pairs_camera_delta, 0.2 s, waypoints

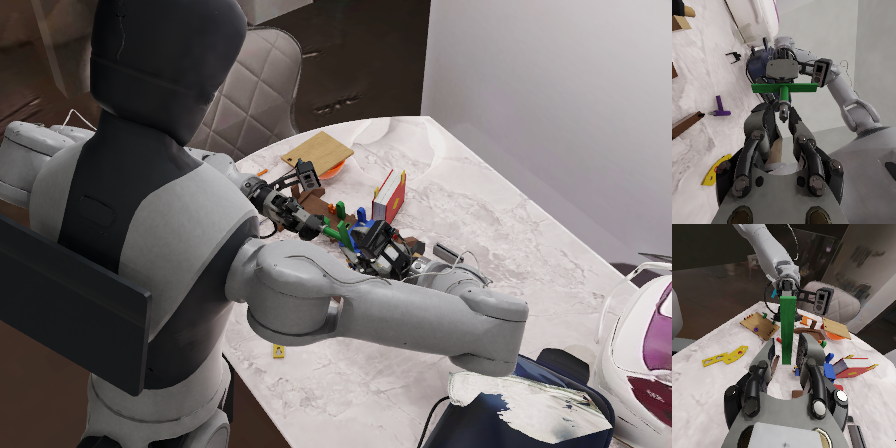R 26 37 1624, -81 -38 44, 55 -76 36, 31. L -40 4 1658, 81 39 -43, -19 -53 -83, 12. Camera 1398, 0 -69 -72

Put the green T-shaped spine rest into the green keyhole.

R: position x=-4 y=-2 z=+2 rotation rx=+0.0 ry=+0.0 rz=+0.0 grip=+1 | L: position x=+0 y=+0 z=+0 rotation rx=+0.1 ry=+0.0 rz=+0.0 grip=-12
